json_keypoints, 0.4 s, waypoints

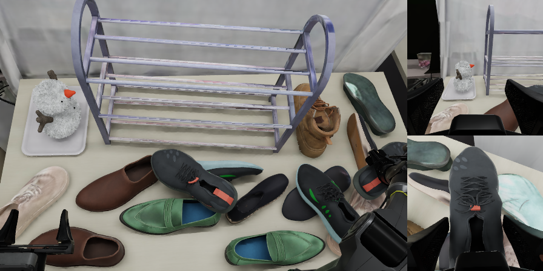R 309 -635 133, 34 -40 -85, -85 -52 -10, 87. L 183 296 257, 100 -3 2, -3 -100 -2, 100. Camera -3 6 1046, 43 -10 -90, -5 -99 9
{"right": {"points": [267.6, -588.0, 235.0, 354.4, -607.5, 138.3, 263.6, -663.4, 127.5]}, "left": {"points": [63.0, 299.4, 254.4, 181.0, 235.7, 255.7, 184.9, 355.4, 258.0]}}

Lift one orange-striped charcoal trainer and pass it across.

{"right": {"points": [269.1, -588.5, 268.9, 341.9, -621.8, 173.5, 285.8, -656.6, 166.0]}, "left": {"points": [63.0, 299.4, 254.5, 181.0, 235.7, 255.9, 184.9, 355.4, 258.1]}}
